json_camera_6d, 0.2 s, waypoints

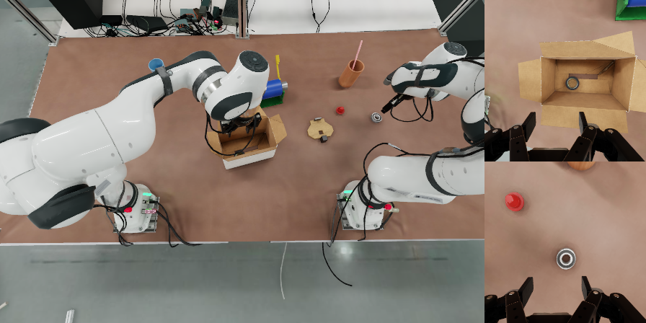R 692 -256 1035, 3 29 96, 80 -58 15, 74. L -15 -108 822, -12 34 93, 96 -21 20, 68. Camera 1051, -1 -30 -95
{"right": {"position": [0.692, -0.256, 1.035], "rotation": [-0.596, -0.764, 0.248, 0.803, -0.577, 0.151], "gripper": 0.074}, "left": {"position": [-0.015, -0.108, 0.822], "rotation": [-0.269, -0.916, 0.297, 0.956, -0.215, 0.202], "gripper": 0.068}}

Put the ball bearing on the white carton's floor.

{"right": {"position": [0.698, -0.259, 1.061], "rotation": [-0.545, -0.800, 0.252, 0.838, -0.524, 0.152], "gripper": 0.074}, "left": {"position": [-0.014, -0.109, 0.823], "rotation": [-0.268, -0.919, 0.289, 0.956, -0.216, 0.199], "gripper": 0.069}}
